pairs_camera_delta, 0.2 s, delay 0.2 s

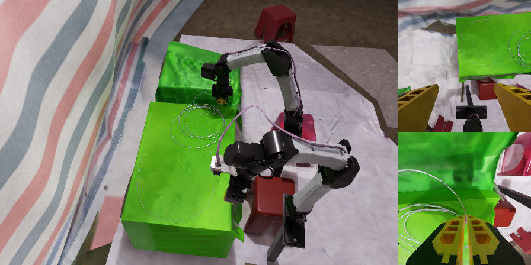R 113 -152 1570, 2 62 79, 99 10 -11, 3. L 94 157 998, -44 47 77, 15 -80 58, 94. Camera 1192, 0 -61 -80

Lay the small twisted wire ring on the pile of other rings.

R: position x=-15 y=+56 z=-28 rotation rx=+0.0 ry=-1.6 rz=-0.7 grip=-3 | L: position x=+0 y=+0 z=+0 grip=+1
